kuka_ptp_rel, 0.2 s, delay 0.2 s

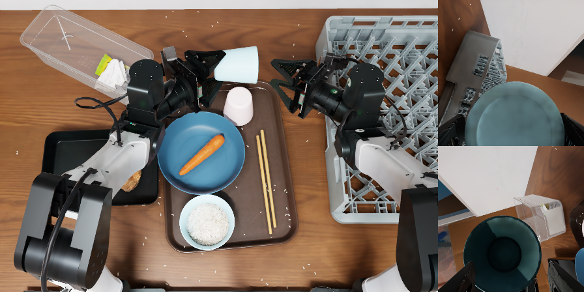R joints 8 101 52 34 -46 93, 446 -80 201, 59 78 -20, -30 -1 -95, 50. L joints -14 104 56 34 36 -96, 460 37 204, 63 -76 -19, 29 0 96, 61. Camera 49 30 889, 33 1 -94, 0 -100 -1

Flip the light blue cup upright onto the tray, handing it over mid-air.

R: PTP_REL {A1 0.05, A2 0.09, A3 -0.05, A4 0.15, A5 0.04, A6 0.02}
R: GRIP(49.9)
L: PTP_REL {A1 0.00, A2 0.01, A3 0.07, A4 -0.01, A5 -0.09, A6 -0.01}
L: GRIP(20.4)
